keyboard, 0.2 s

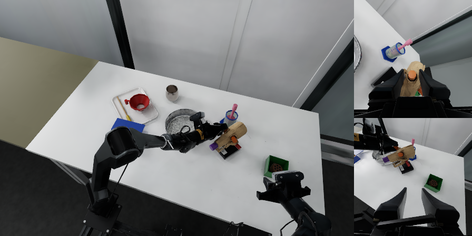R 326 718 241, -7 65 76, 100 0 9, 33. L 188 766 491, 79 34 51, 51 -83 -24, 36. Camera 928, 0 82 58, 100 1 0

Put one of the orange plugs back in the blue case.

L> r1 x1
